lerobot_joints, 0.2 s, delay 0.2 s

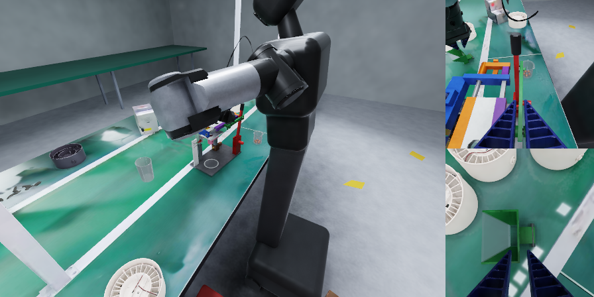R joints -40 -43 31 -93 -25 94 -1, 449 -340 92, 31 -40 -86, -80 -60 -1, 24. L joints -48 81 -64 -131 -51 -29 -16, 216 20 243, -10 -88 -46, -99 11 2, 13. Camera -163 769 644, 41 -72 -56, -87 -50 0
{"right_j1.pos": -39.9, "right_j2.pos": -43.3, "right_j3.pos": 31.5, "right_j4.pos": -93.1, "right_j5.pos": -24.5, "right_j6.pos": 93.8, "right_j7.pos": -0.9, "right_grip.pos": 23, "left_j1.pos": -47.5, "left_j2.pos": 81.3, "left_j3.pos": -63.9, "left_j4.pos": -131.2, "left_j5.pos": -50.6, "left_j6.pos": -28.5, "left_j7.pos": -16.1, "left_grip.pos": 13}

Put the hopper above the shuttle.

{"right_j1.pos": -40.1, "right_j2.pos": -42.7, "right_j3.pos": 31.9, "right_j4.pos": -90.6, "right_j5.pos": -23.9, "right_j6.pos": 91.7, "right_j7.pos": -1.4, "right_grip.pos": 23, "left_j1.pos": -47.5, "left_j2.pos": 81.3, "left_j3.pos": -63.9, "left_j4.pos": -131.2, "left_j5.pos": -50.6, "left_j6.pos": -28.5, "left_j7.pos": -16.1, "left_grip.pos": 12}
